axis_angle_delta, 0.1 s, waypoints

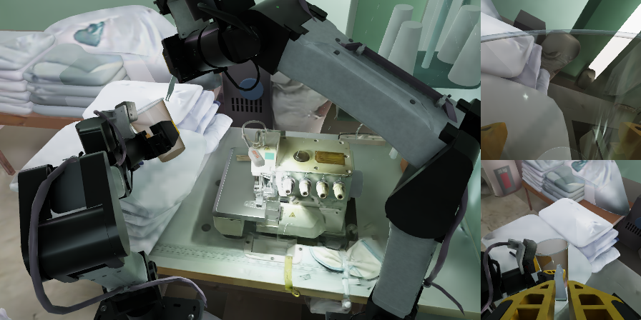R 269 158 438, 64 63 -44, 70 -71 0, 8. L 348 268 209, 93 -30 -19, -17 -85 50, 86. Camera -252 -19 699, 72 12 -68, 11 -99 -5

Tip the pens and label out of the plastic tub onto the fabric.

right position: 0.0 0.0 0.1; rotation: -0.34 -0.10 -0.94 0.2; gripper: 0.0
left position: 0.9 -1.8 -1.3; rotation: 0.83 -0.52 -0.17 21.2; gripper: 7.9
